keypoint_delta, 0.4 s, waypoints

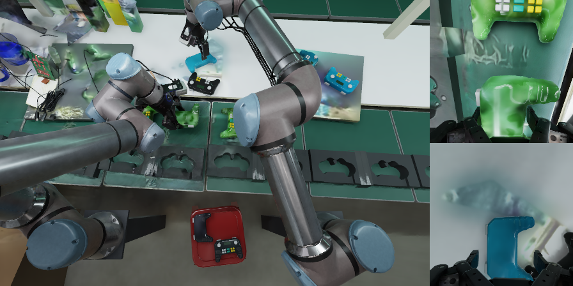R -68 671 678, -1 100 1, 47 2 -88, 88. L -131 677 344, 36 93 -2, 5 0 100, 72. Camera 757, 0 94 33, 100 0 0

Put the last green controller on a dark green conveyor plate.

R495522502502500498502498498 L505523501502500457505499538
